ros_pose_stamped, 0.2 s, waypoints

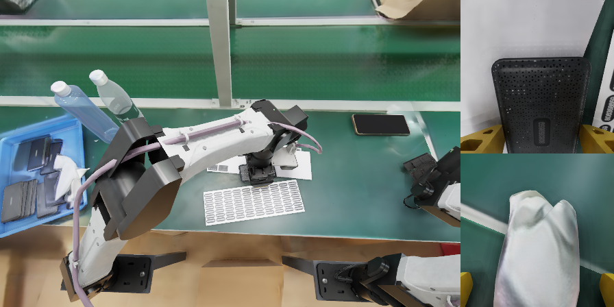R 250 -564 18, 31 -73 -61, -92 -39 0, 93. L 269 -64 19, -2 0 -100, -99 -17 2, 55. Camera 70 -4 579, 41 3 -91, 3 -100 -2
right_pose: {position: {x: 0.2503, y: -0.5645, z: 0.0180}, orientation: {x: 0.748, y: -0.494, z: 0.369, w: 0.246}}
right_gripper: {position: 0.0932}
left_pose: {position: {x: 0.2689, y: -0.0642, z: 0.0187}, orientation: {x: 0.764, y: -0.645, z: -0.008, w: 0.008}}
left_gripper: {position: 0.0545}

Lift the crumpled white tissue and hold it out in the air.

right_pose: {position: {x: 0.2524, y: -0.5693, z: 0.0132}, orientation: {x: 0.750, y: -0.495, z: 0.365, w: 0.245}}
right_gripper: {position: 0.0940}
left_pose: {position: {x: 0.2784, y: -0.0704, z: 0.0488}, orientation: {x: 0.763, y: -0.645, z: 0.030, w: 0.007}}
left_gripper: {position: 0.0137}
